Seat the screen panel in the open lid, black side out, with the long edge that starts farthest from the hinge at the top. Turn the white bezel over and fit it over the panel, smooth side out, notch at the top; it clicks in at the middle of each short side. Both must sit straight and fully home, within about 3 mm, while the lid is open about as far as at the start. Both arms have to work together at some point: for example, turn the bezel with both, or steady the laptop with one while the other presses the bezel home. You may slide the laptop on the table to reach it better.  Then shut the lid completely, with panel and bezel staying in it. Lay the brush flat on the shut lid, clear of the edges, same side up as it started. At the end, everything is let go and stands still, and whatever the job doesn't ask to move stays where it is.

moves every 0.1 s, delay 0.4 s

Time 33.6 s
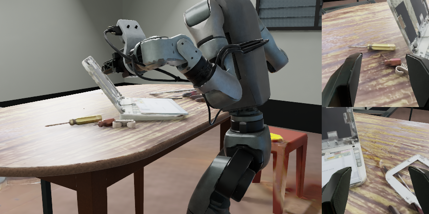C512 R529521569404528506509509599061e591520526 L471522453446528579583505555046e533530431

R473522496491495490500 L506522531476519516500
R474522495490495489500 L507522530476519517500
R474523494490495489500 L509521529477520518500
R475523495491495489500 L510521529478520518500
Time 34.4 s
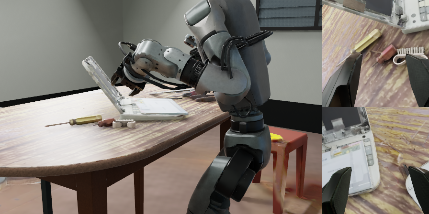C512 R510533566412546485499529596061e579520542 L474538474462558572583555499045e535527428

R479522492495495489500 L517516522482522520500
R479521492495495490500 L519514520483522520500
R482519492496495490500 L522511518483521520500
R485517492497496491500 L524508518483522520500
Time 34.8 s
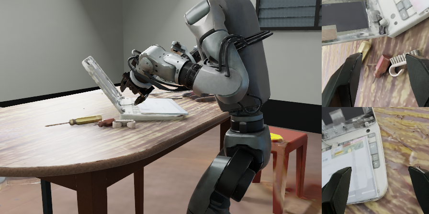C512 R501540563419553476497537593061e571519548 L479545482465566567566567468045e534527427

R487515492498496492500 L526504516484521520500
R487513493499496492500 L527502515484521519500
R489510495500497494500 L525499512486518517500
R491507495500497495500 L523497510488515514500
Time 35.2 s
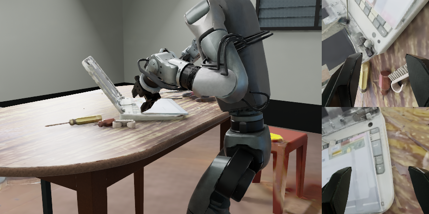C512 R495547560427560467495543590061e562519551 L485551488465572560539570440045e534527427

R493505496500498496500 L517497507492511510500
R492503497501498497500 L513497506495508507500
R494501498 L508497504498505504500
R496498500 L506497503499502502500
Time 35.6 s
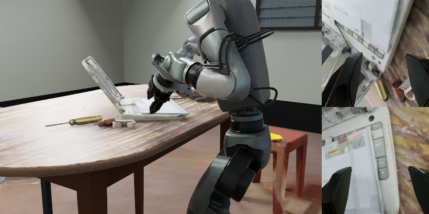C512 R492551558433565464495545589061e557518552 L492552491463575555513563424045e535527427

R496496501 L504497502
R496495501 L503497502
R496495501 L503497502
R496495502 L502497502
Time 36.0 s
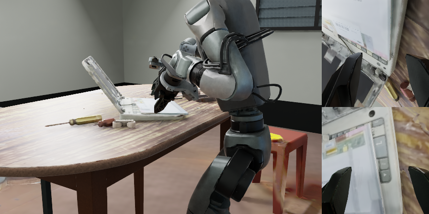C512 R490553557436567462496546589061e555518553 L495552492462576553502558419045e536527428

R496496501 L502497502
R498497501 L501499501
hold
hold
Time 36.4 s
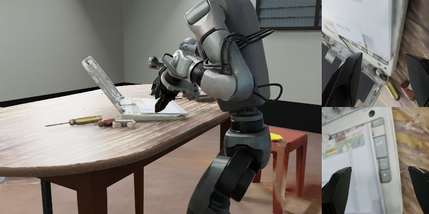C512 R490553557436567462496546589061e555518553 L496552492461576553501558418045e536527428

hold
hold
R499507498 L500506502
R498514496 L500513504
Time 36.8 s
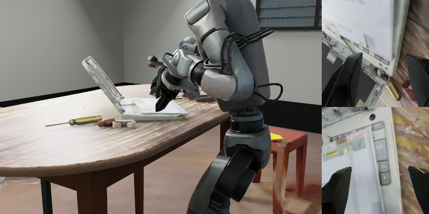C512 R490552557436567463495545589061e554518553 L496551493462575553501558419045e537527428

R498517494 L501517505
R500517492 L501516505
R500512490 L501512507
R500509489 L500510509
R501505489 L498506512
R502503488 L498505513
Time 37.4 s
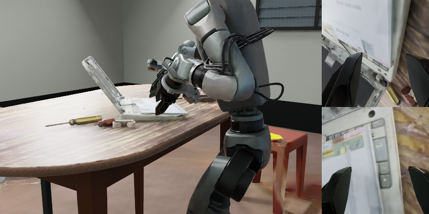C512 R489556555436567463495545589061e554520551 L496555494462575554501558419045e537528430

R502502489 L499503512e490507507
R501501489 L500503512e489506505
R501501490 L501500511
R501501490497498499500 L501499509503502500500
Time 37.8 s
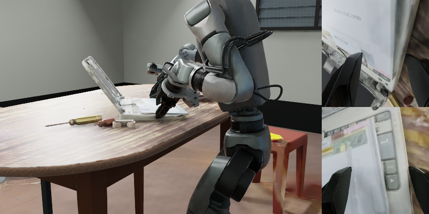C512 R489558553436567464495544590061e555521549 L496557497461575554501558419045e537529432

R501501490496498500500 L501496508504502500500
R502501490496498500500 L501495508504502500500
R501500490496498500500 L501495508504502500500
R501501490496498500500 L501495508504502500500
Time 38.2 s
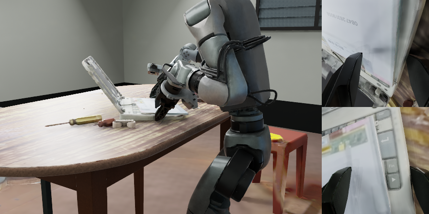C512 R489559552435569467497541591061e555522548 L495560498461578549503555416045e535531434

R501501491496498499500 L501496507504502500500
R501501491496498500500 L501496507504502500500
R501501492496498500500 L501496507504502500500
R501500493497498500500 L501496507504502500500
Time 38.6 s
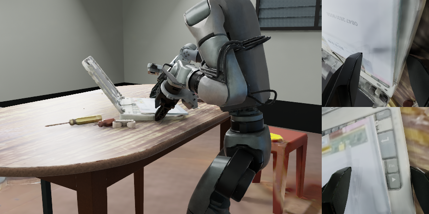C512 R489559552435569467497541591061e555522548 L495560498461578549503555416045e535531434

R501500493497498500500 L501496507504502500500
R501500493497499500500 L501496507504502500500
R501500493497499500500 L501496507503502500500
R501500493497499500500 L501496507504502500500
R500500493497498500500 L501496507504502500500
R500500493497498500500 L501496507504501500500
R500500493497498500500 L501496507504501501500
R500500494497499500500 L501496507504502501500
R500500494497499500500 L501496507503502501500
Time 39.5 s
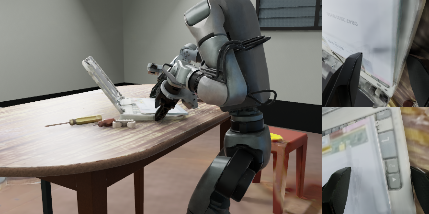C512 R489559552435569467497541591062e555522548 L495560498461578550502555416045e535531434

R500500493497499500500 L501496507503502500500
R500500493497498500500 L501496507503502500500
R501497493497498500500 L500493508504501500500
R502495491497498500500 L500490508504501500500
R504493491497499500500 L499489507504502501500
R506493491497499501500 L498488507505504502500
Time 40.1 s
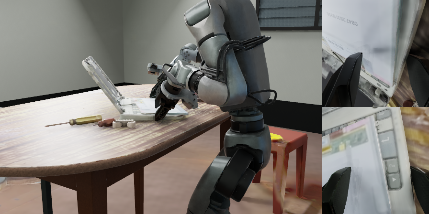C512 R489559552435569467497541591062e555522548 L495560498461578550502555416045e535531434

R510493491497500502500 L494488506506505503500
R512493490497500502500 L491487506506506503500
R515493489498501502500 L487488506507506504500e479498491
R517494488498501503500 L485488506508506504500
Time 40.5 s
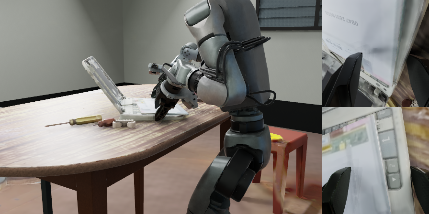C512 R491559552437570467498541591062e556523548 L495560497461579548503553415046e534531434

R519494486499501503500 L482488507508506504500
R519494485499501503500 L480488508509506504500
R518493483499501503500 L478488510508507505500
R517493482498501503500 L477488511508507505500
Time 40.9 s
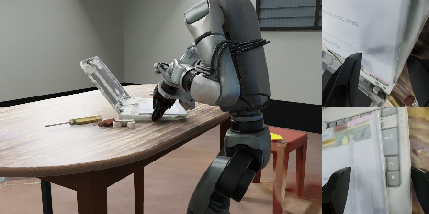C512 R498558549436570468501543590062e563524545 L493560495463579549495551414046e529530430

R515493480498501503500 L477488514508508505500
R513494479499501503500 L477488515509508504500
R510494480499501503500 L480488516509507503500
R507495481 L482488516509506503500
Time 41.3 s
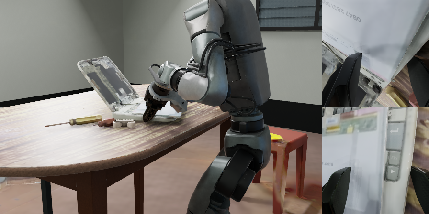C512 R505558546435570471505542590062e570526541 L487560495463577552488551415046e522529428

R504495485498499502500e510498495 L488488516508505502500
R501495487498499502500 L493488515508505501500
R499499490498498502500 L497492513507504501500
R497503491498498503500 L499495512507503500500
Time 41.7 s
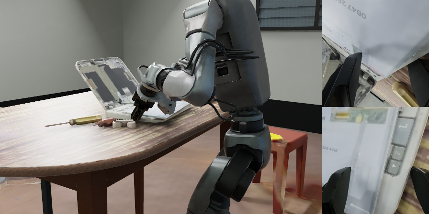C512 R511558541433570474509542590062e575527535 L479560496464575555481552417046e515528428

R497503492498498503500 L500495511507502501500
R497501493498498502500 L502494510506503500500
R498500493498498501500 L503494510505503500500
R498500493498498501500 L504494510505503499500
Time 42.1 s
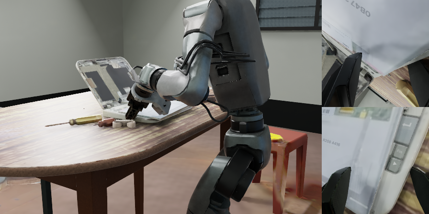C512 R512558539433570475510542590062e578526533 L476560497463573557479553418046e512528429

R498500493498498501500 L504494510505503499500
R498500493498498501500 L504494510505503499500
R498500493498498501500 L504494510505503499500
R498500493498498501500 L504494510505503499500
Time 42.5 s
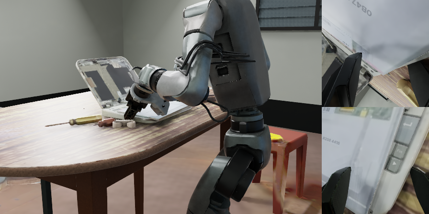C512 R512558540432569475509542590062e578526533 L475560498462572558478554419046e512528429

R498500493498498501500 L504494510505503499500
R498500493498498501500 L504494509505503499500
R498500493498498501500 L504494509505503499500
R498500493498498501500 L504494510505503499500
R498500492498498501500 L504494510505503499500
R502499499498498501520 L500492503505503499500
R506498506498498501520 L496490496505503499500
R507494514499499503512 L494485492508502499500
R507491523502501504500 L492482487508500501500
R504478533507502512500 L494478481512496501500
R501466537510501518500 L495476475515493501500
R500455541513500524500 L502476473520490500500
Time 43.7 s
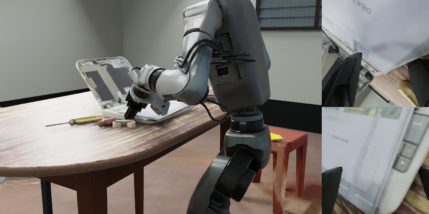C512 R513557538432566467503547588081e580524534 L476559497466571562477558422046e513526426

R500449542514499527500 L506477472522489499500
R503450542515499528500 L515483472522486496500
R504452541516499529500 L520488473522485494500
R506458539516499528500 L528494477521482492500
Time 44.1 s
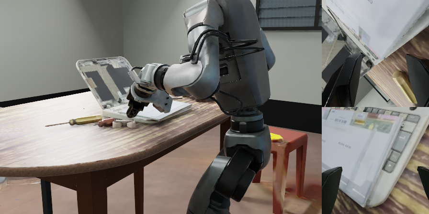C512 R514548545424556468495544590081e584521536 L478554491466562570481569430046e519521421

R507462536515499527500 L532498479519481490500
R507470531514499523500 L534505488516482491500
R506477527513500519500 L535511497513485493500
R505485521510501514500 L528516503508490496500
